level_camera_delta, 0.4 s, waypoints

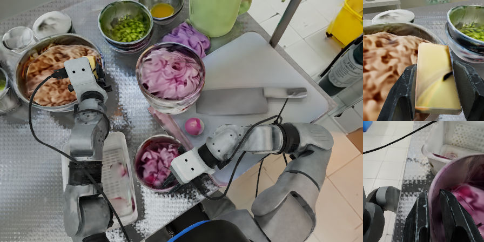R -28 521 48, -72 47 -51, -57 1 82, 11. L -232 497 338, -27 27 92, 96 0 27, 33. Camera 618, 0 93 37, 100 0 0

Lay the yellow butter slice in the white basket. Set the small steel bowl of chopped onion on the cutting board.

R524451512500506501489 L514502441496511500498
